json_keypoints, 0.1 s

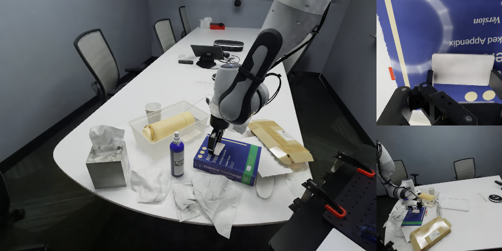R 561 83 57, 4 2 -100, -41 91 0, 76. Camera 133 578 614, 63 -52 -57, -62 -78 2
{"arm": {"points": [555.6, 80.0, 176.5, 580.4, 39.1, 56.5, 541.0, 126.3, 56.8]}}

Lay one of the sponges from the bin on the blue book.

{"arm": {"points": [556.1, 80.9, 176.3, 577.1, 47.9, 56.4, 545.5, 118.9, 56.5]}}
